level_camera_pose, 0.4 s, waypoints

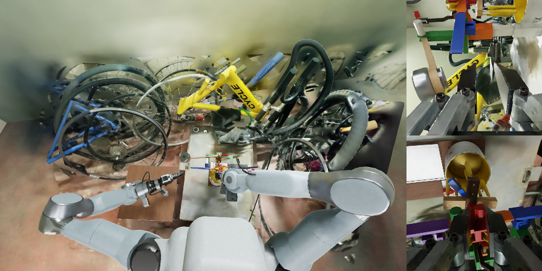R 77 960 267, -14 93 34, -99 -16 2, 16. L -132 1014 285, 92 -2 40, 0 100 3, 19. Camera 1187, -1 89 46, 100 1 0
R519740317486593534401484502016 L467753321592498540500600503019

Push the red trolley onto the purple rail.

R523740317486593534401484502018
